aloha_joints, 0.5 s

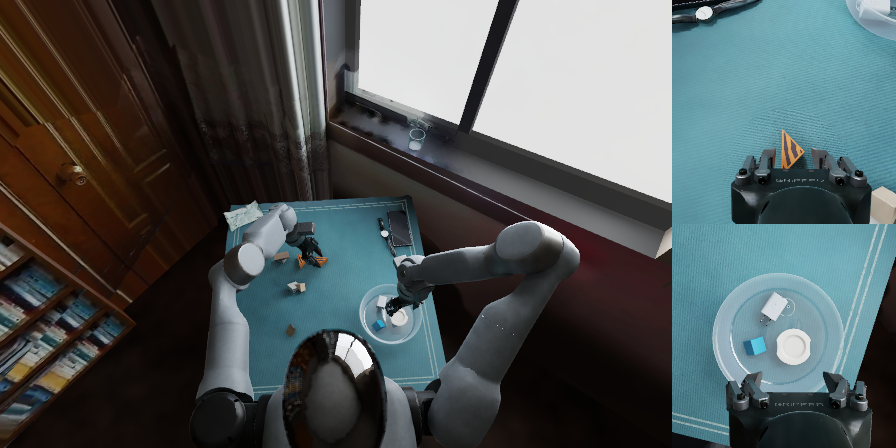R joints 58 59 -129 117 153 -26 27, 351 -224 128, 0 0 -100, 25 -97 0, 77. L joints 165 83 -64 -32 -72 -7 57, 613 46 27, -6 -39 -92, -99 17 0, 47. Camera -87 -11 1357, 55 -1 -84, -5 -100 -2
[2.888, 1.447, -1.116, -0.563, -1.255, -0.124, 0.996, 0.46, 1.015, 1.030, -2.249, 2.034, 2.669, -0.454, 0.467, 0.76]

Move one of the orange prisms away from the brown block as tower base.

[2.904, 1.455, -1.120, -0.531, -1.260, -0.132, 1.012, 0.11, 1.015, 1.030, -2.249, 2.034, 2.669, -0.454, 0.467, 0.76]
